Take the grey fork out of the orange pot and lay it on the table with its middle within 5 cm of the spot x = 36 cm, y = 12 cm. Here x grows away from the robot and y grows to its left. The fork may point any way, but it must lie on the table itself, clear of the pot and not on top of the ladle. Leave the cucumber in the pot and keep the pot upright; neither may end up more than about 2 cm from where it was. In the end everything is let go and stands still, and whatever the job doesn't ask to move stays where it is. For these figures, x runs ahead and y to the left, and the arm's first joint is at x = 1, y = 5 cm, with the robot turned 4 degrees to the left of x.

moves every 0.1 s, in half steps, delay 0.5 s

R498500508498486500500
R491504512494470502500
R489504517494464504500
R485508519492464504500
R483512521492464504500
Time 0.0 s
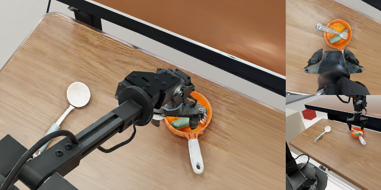C562 R511683334513599509402512514052

R483512519490464506500
R483510519490464506500
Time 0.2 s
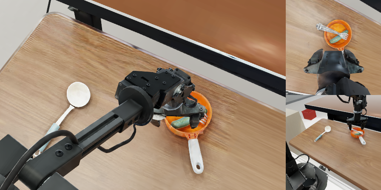C562 R511682334514599510401513508052

R485512519492464506500
R483514521492464506500
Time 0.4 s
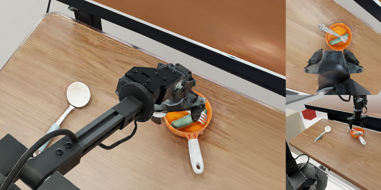C562 R511681336514598511401514495052

R483514519492464506500
R483516519492464506500
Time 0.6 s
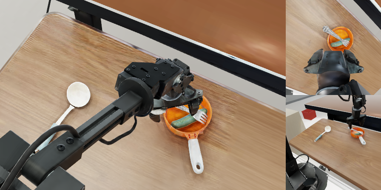C562 R511681337513599510403514482052

R483514519492464506500
R483518519490464506500
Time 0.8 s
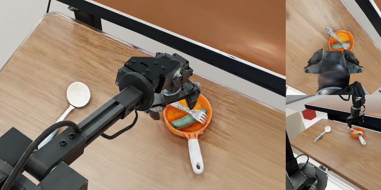C562 R510681339511599509406513469052

R483518519490464504500
R483520517492462504500
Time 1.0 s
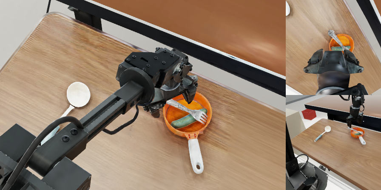C562 R509682341510599509411513457052

R483522515490464506500
R485522513490464506500
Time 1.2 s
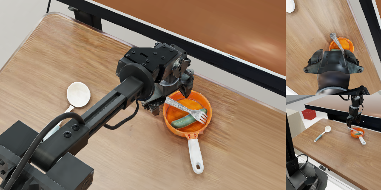C562 R508682343508599508419511443052

R485526513492464504500
R488520507494478504500
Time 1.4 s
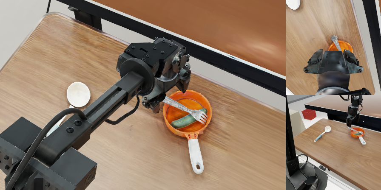C562 R508682344507600507424510436052

R490520504494488504500
R490520506494488504500
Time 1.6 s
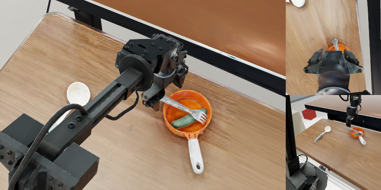C562 R507683346506600505435508424052

R490524506494486504500
R490526504494486504500
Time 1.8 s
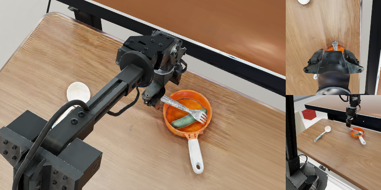C562 R507685347505600504445506416052

R490524506494488502500
R490516504496492502500
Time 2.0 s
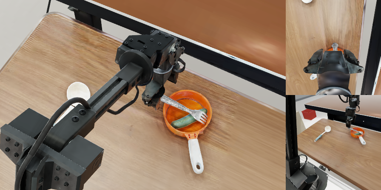C562 R506685348505600504448506415052

R492514502496496502500
R494510500
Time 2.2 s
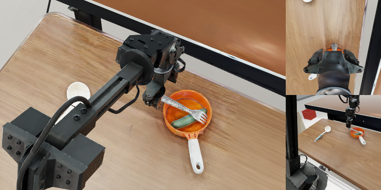C562 R506686348505600504451505413052

R494510500
R494510500
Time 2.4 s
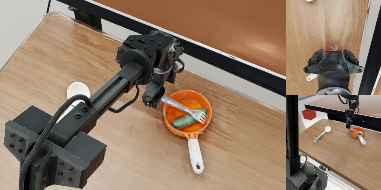C562 R506688349504600502455504411052

R494512500
R496508500
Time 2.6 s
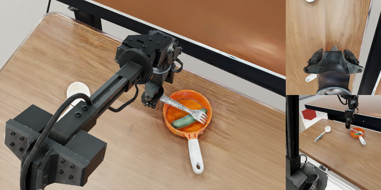C562 R505688349504600502455504411052

R498504500
hold
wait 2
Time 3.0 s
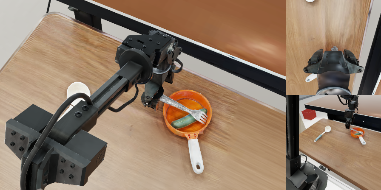C562 R505689349504600502456503410052

hold
hold
